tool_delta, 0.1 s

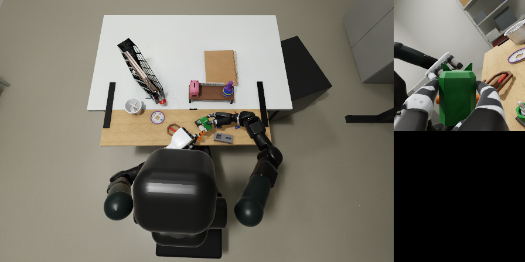R 58 981 390, -95 -8 -30, -28 65 71, 45, tips 9 38 211, 15 96 203, -3 55 138, -25 64 135, -47 75 136. L 11 1016 307, 81 54 23, 33 -74 58, 9, tips 9 63 194, 17 126 184, 25 88 133, 47 96 126, 69 107 120. Camera 1120, 1 95 32, 100 -1 0

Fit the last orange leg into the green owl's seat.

R502500499501500499455t500500500i500500500 L496500502501498500491t500500500i500500500
